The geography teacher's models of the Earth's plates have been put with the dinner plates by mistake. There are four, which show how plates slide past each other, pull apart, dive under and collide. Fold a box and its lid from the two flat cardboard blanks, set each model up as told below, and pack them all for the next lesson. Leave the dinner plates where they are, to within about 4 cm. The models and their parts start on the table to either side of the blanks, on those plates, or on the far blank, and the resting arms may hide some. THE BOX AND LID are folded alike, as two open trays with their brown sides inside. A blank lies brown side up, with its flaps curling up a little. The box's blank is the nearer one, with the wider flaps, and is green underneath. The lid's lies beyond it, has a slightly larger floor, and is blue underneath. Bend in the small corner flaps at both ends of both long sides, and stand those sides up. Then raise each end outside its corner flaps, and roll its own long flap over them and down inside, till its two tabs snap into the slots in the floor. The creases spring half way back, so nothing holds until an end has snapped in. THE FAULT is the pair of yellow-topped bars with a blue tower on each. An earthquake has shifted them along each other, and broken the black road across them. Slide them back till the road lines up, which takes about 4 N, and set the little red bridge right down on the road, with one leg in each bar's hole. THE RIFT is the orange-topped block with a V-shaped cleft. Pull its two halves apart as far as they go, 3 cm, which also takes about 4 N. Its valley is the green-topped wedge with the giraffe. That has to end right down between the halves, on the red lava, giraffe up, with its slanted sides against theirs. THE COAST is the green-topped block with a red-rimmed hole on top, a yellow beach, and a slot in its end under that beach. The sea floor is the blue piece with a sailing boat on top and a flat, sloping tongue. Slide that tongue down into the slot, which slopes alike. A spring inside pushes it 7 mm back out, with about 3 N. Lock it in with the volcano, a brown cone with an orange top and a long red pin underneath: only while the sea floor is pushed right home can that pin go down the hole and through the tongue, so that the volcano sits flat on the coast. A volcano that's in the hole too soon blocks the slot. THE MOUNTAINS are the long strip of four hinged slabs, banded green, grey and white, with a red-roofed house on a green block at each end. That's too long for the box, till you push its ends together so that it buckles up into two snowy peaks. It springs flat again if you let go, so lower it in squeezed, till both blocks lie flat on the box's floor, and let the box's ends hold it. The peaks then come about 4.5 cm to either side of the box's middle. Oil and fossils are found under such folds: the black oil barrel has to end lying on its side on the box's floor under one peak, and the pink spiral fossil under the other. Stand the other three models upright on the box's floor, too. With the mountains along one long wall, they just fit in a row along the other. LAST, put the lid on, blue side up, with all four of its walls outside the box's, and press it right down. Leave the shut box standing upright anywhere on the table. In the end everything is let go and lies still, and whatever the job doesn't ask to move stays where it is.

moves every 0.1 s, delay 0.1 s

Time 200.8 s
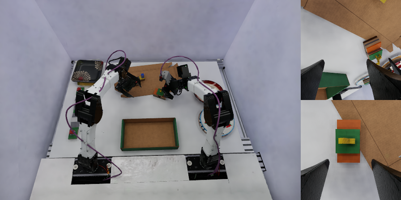C559 R531723404435569530539497592074 L481719403529593523560464572076

R497532499496501499500 L501497500
R497529498496501499500 L501496500
R496528497495501499500 L500497500
R495527497495501499500 L501497500
R495527496495501499500 L500497500
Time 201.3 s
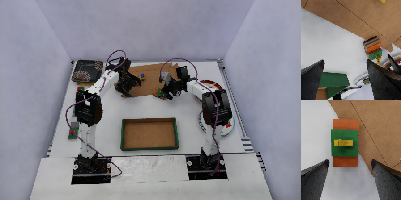C559 R531727405435569531539496592074 L481719403529593523560464572076

R495529496495501499500 L501497500
R495529496495501499500 L500497500
R496529496494501499500 L500496500
R497526495494501499500 L500497500
R498523494494501499500 L501497500
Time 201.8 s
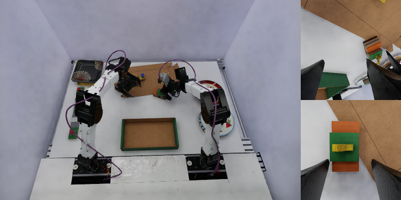C559 R530730405435569530539496592074 L481719403529593523560464572076

R498520494495501499500 L500497500
R498519495495501499500 L501497500
R498519494495501499500 L500497500
R499520494495501499500 L500497500
R499520494495501499500 L501497500
R499520494495501499500 L500497500
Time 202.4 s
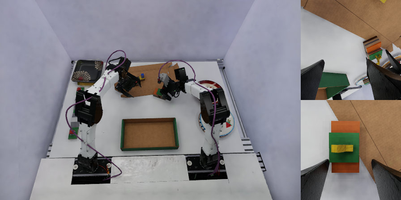C559 R530730406435569531539496592074 L481719403529593523560464572076

R499520493495501499500 L500497500
R499520493494501499500 L500497500
R499519493494501499500 L501496500
R499515495495501499500 L501497500
R499513495496501499500 L500497500
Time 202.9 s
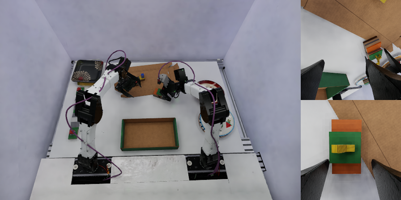C559 R529732405435570530539497592074 L481719403529593523560464572076

R499512496496501499500 L500497500
R499512496496500499500 L500497500
R499512496496500499500 L501497500
R499512495496500499500 L501497500
R499511496497500499500 L500497500
R499511496497500499500 L500497500
R499511496497500499500 L501497500
R499511496496500499500 L501497500
R499511496497500499500 L500497500
R499511496497500499500 L500497500
R500509496 L501497500
R500508497 L501497500
R500508497 L500497500
R500511496 L500497500
R500513495 L501497500
R500513495 L500497500
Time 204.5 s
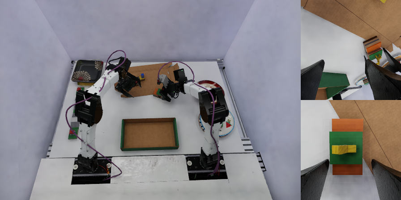C559 R529733405435570530539497592074 L481719403529593523560464572076

R500512495 L500497500
R500510496 L501497500
R500509497 L501497500
R500509497 L501497500
R500509497 L500497500
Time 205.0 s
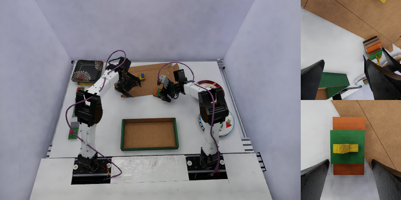C559 R529734404436571529539498592074 L481719403529593523560464572076

R500509497 L500497500
R500509497 L501497500
R500509497 L501497500
R500509497 L500497500
R500508497 L500497500
R500506497 L501497500
R499502499 L500497500
R499501499 L500497500
R499500499 L500497500
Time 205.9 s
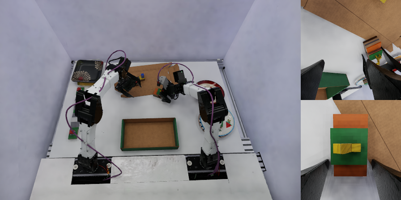C559 R529736404436571528539499592074 L481719403529593524560463572076

R500501499 L500497500
L500497500
L500497500
L500498500
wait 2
R500501499499501500460
R500501499499500500460
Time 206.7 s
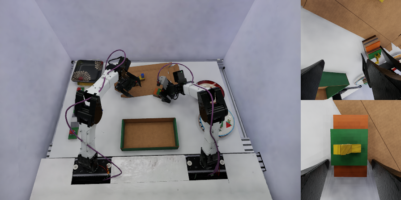C559 R529736404436571528539499592063 L481718403529593524559463571076

R501500499499500500460
R500500500500500500460
R500500500500500500460
R500500500500500500460
hold
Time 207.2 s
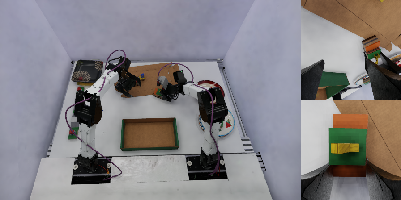C559 R529736403436571528540499592048 L481718403529593524559463571076

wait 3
R500493497 L501502493493495499500
R501486495 L502503485488490498500
R498482491 L503504478482485497500
R496477486499499500490 L504504473478483496500
R490476479499498500490 L506505471477482495500
R485475474500496500490 L506506470476481495500
R480475473501495501490 L506508470476482495500
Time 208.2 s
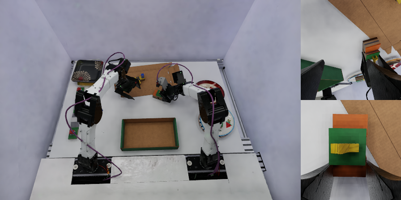C559 R527736398437573525538502592048 L481719397529595514545474586076

R477475474502495502490 L506512469476482496500
R477474476503496502490 L505517470477484496500
R477474478504496502490 L505519472479485497500
R477473479504496503490 L504514478484490497500
R477472482505496503490 L503508484488493498500
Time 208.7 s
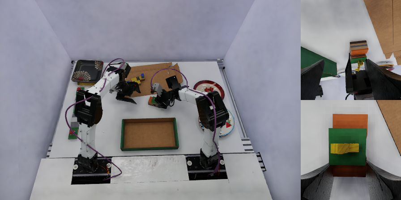C559 R520736387436575518532505595048 L482724390531595502530488595076

R483473490505498504490 L503503489492496498500
R485475493506498504490 L503502491493497499500
R487477496506499504490 L502502491493498499500
R488478497506499504490 L502502491494498499500
R487479498506499504490 L502502491494498499500
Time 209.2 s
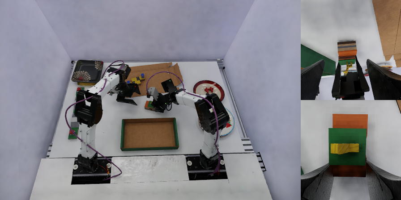C559 R515736380436576514528506596048 L483724389532595500526491596076

R488479501507499504490 L502502491494498499500
R489480503507499504490 L502502491494498499500
R491480504507499504490 L502503491494498499500
R492482503506499504490 L502503491494499499500
R493484503506499504490 L502503490494499499500
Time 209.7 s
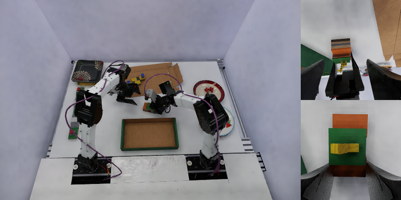C559 R512736378436575514526505596048 L483724389532595500526491596076

R493486501505499504490 L502502490494499499500
R493486501505499503490 L501503491494499499500
R494485501504500503490 L501502491494499499500
R496485501503500503490 L502502491494499499500
R497485502503500503490 L501503491494499499500
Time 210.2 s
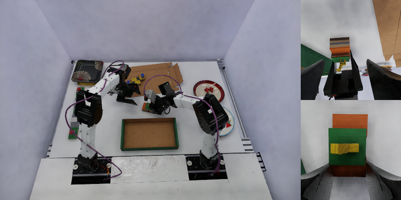C559 R511736378434574515526504597048 L483724389533595500526491596076

R497485502503500502490 L501503491494499499500
R497485502503500502490 L501503491494499500500
R497485502503500502490 L501503491494499500500
R497485502503500502490 L501503491494499500500
R498485502503500502490 L501503491494499500500
R497485502503500502490 L501503491494499499500
R498485502503500502490 L501503491494499499500
R498485502503500502490 L501503493495499500500
R498485502503500502490 L501503494496499500500
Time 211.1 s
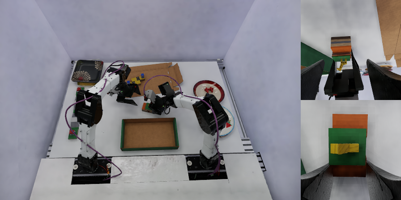C559 R511736378435574515526504597048 L483724388533594498526493596076

R498485502503500502490 L500503495496499500500
R498485502503500502490 L500503495496499500500
R498486502503500502490 L500503495496499500500
R498490502 L500503495497499500500
R499496501 L500503496497499500500
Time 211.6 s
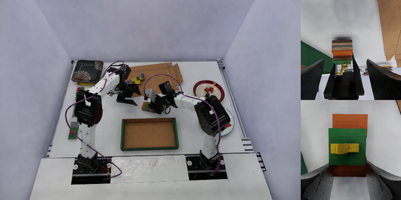C559 R511733378433573517526501597048 L483724388533594498525493596076

L500503496497499500500
L500503496497499500500
L500503496497499500500
L500503496497499500500
L500503496497500500500
L500503496
L500503497
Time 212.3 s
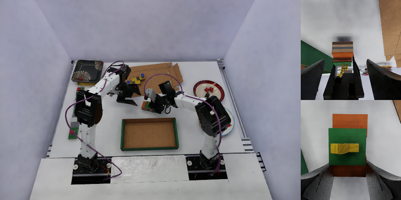C559 R511733378433572517526501597048 L483724387533594497525494597076

L500503498
L500503498
L500503498
L506509496
L511514494498500499500
L516518493
L518519495
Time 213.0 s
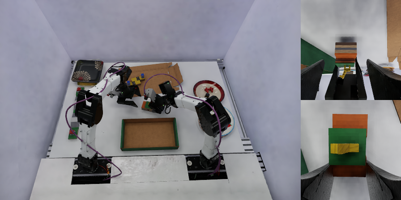C559 R511733378433572517526501597048 L485727384533594493525498597076

L514514501
L511515503
L509515505
L507514504
L507515503
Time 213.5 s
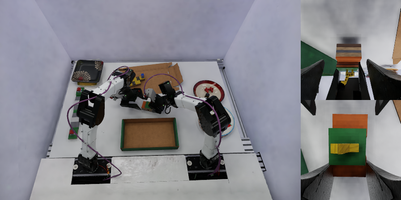C559 R511733378433572517526501597048 L489729383534594494525497597076

L507516503
L506516502
L507517502
L507519502
L506519502
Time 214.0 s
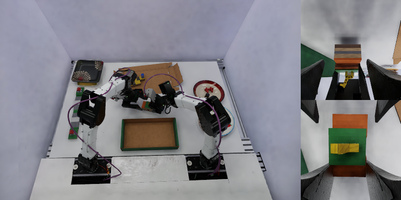C559 R511733378433572517526501597048 L491731383534594495525496597076

L504518502
L503516502
L502513503
L501513503
L501513502
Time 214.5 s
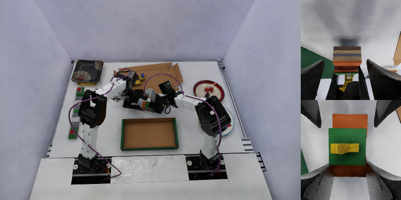C559 R511733378433572517526501597048 L492732383534594495525496597076

L501513502
L501513502
L501513502
L501513502
L501512502
L501508501
L500502501
hold
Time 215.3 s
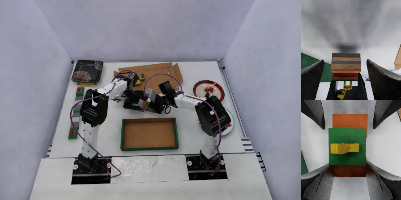C559 R511733378433573517526501597048 L492736383534594494525497597076

L500499500501500499460
L500498500501500499460
L500498500501500499460
L500496500500501499460
L500496500500501499460
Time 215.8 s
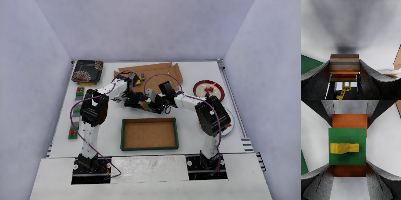C559 R511733378434573517526502597048 L492736383534594495524497597048

R499498501 L500496500500501499460
R499498501 L500496500
R499498501 L500496501
R499498501 L500496501
R499498501 L500496501
L500496500
R499498501 L500496501
R499498501 L500496501
L500496501
L500496500
L500496500
L500496500
L500496501
L500496500
L500496500
L500496500
L500496500
L500496500
L500496501
L500496501
L501496501
L501496501
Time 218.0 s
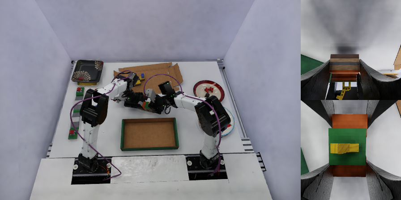C559 R510733378433573517526502596048 L492736383534594494525497597048

L501496501
L501496501
L501496501
L501496501
R501499501 L499496501
R503499501 L497497502
R504499500 L496497502
R505499500 L496497501
R506500499 L495497501
R507500499 L493497502
R508500498 L491497502
R509500497 L490497502
R510501496 L489498502
R512501496 L487498502
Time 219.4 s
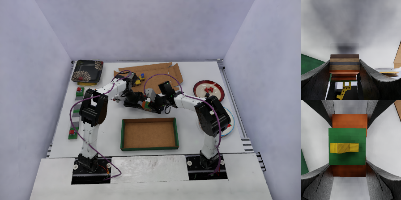C559 R510733378433572517527502596048 L491736383536593494525496597048

R514502495 L486499502
R515502494 L485499503
R517502494 L483500503501500503490
R518503493 L481500503501499504490
R519504493 L480501503501499504490
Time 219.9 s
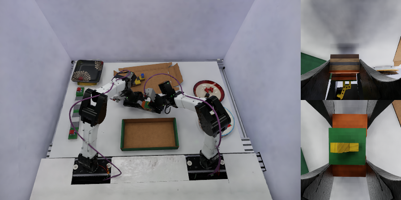C559 R510732379432571517527502596048 L491735384539592494526496596048

R520505493 L479501503501499505490
R519505493 L479502503501499505490
R518506492499498497490 L481502502501499506490
R517506492499498497490 L482502501501499506490
R517506492499498497490 L482502501501499506490
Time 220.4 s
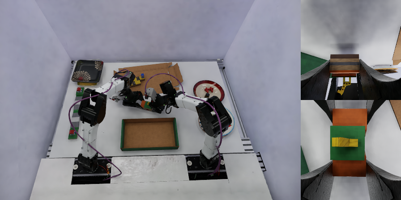C559 R510731379431571518527502596048 L490735384540592494526495596048

R517506492499498497490 L482502501501499506490
R517506492499498497490 L482502501501499506490
R517507492499498497490 L482502501501499506490
R517506492499498497490 L482502501501499506490
R515506492499498497490 L483502500501499506490
R512506492499499497490 L486502499500500506490
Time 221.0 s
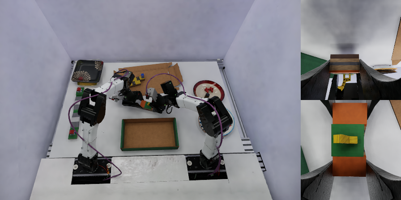C559 R512731379431570518527502596048 L489735385540592494526495597048

R511506492499499497490 L489502497500500506490
R511507492499499497490 L491503497500500505490
R511507492499499497490 L492503497500500505490
R511507492499499497490 L492503497500500505490
R511507492499499497490 L492503497500500505490
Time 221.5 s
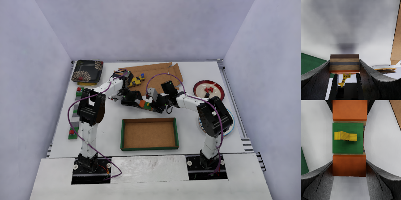C559 R512731379431570518527502596048 L488735385540592494526495597048

R511507492498499496490 L492503497500500505490
R511507492498499496490 L492503497500500505490
R511507492499499496490 L492503497500500505490
R511507492499499496490 L493503497500500505490
R512507493499499496490 L494503498500500505490
R512508493498499496490 L495504498500500504490
R513508493498500496490 L496505498499500503490
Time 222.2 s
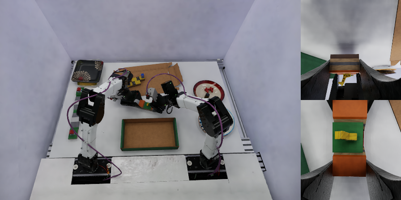C559 R511731379430569517526502597048 L487734385538592495525495597048

R513508493498500495490 L497505498499500503490
R513508493499500495490 L497505498499500503490
R513508493498500495490 L497505498499500503490
R514508492498500495490 L496505498499500503490
R516508492498500495490 L495505498499500503490
R517508492498500495490 L494505499
R518508491498500495490 L493505499499500503490
R520508491498500495490 L493505499
R521508491499500495490 L492505500
R519508492499500495490 L493505500
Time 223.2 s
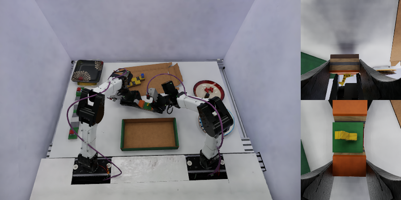C559 R512731378430569517526502597048 L486734385538593495525495597048

R519508492499500495490 L493505500
R519509492498500495490 L493505500
R519509492498500495490 L493505500
R519509492498500495490 L493505500
R519509492498500495490 L493505500
R519509492498500495490 L493505500
R519509492498500495490 L493505500
R513506494499500496490 L495504500500500502517
R508504497499500498490 L497502500500500501517
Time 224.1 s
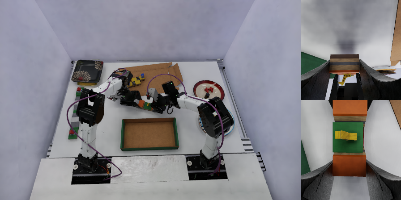C559 R512731378430569518526502597048 L486734385538592495526495597048

R508504497 L489496503500500501516
R506503496 L490485507500499495500
R505491495 L490477510501499492500
R505478495 L490471514503500490500
R505466495 L491465517504500490500
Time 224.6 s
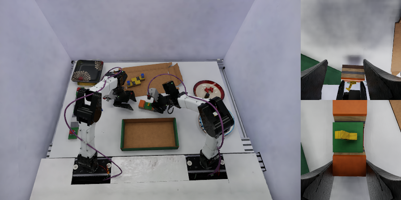C559 R513731378430569517525501597048 L474736384529595491525502597064

R503456498 L492461519505501490500
R501453499 L489455520505501490500
R501458495 L485450518505501490500
R499469485497498498490 L485449518506503489500
R495477476496497497490 L486451517507505488500
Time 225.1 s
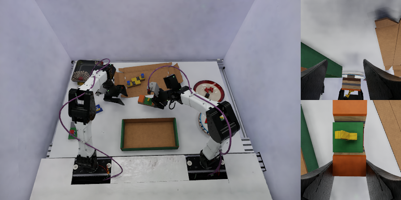C559 R513714379429568519525499597048 L459724389529595492526500597064

R488486463496494497490 L496460517512512486500
R480492453497491498490 L506469518516519484500
R475495447497489499490 L515479519520526482500
R477501444497489498490 L521482524524530480500
R479509443495491497490 L526485528528533478500
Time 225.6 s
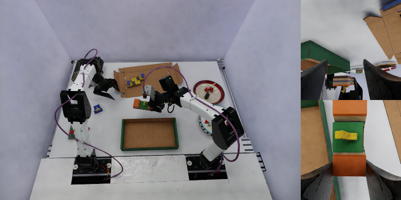C559 R505708365427568510512498599048 L450715392533594497545487589064

R480512444495491496490 L528488532531535477500
R481512447495492497490 L529490536533536477500
R481511451496493498490 L527491539535535477500
R488515465497496498490 L527492541536535478500
R493520478 L527494540537535479500
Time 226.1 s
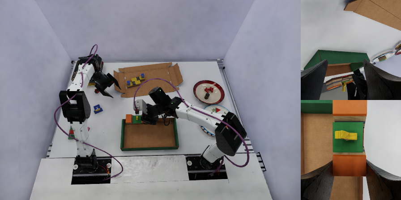C559 R496710346428569497496500600048 L453712396546589505572460557064

R498517491 L527494541538536480500
R500513497498503499490 L527494541539536480500
R499508498 L527493542540535481500
R499507497 L527492542541535481500
R501508496498501498490 L527491542542534482500
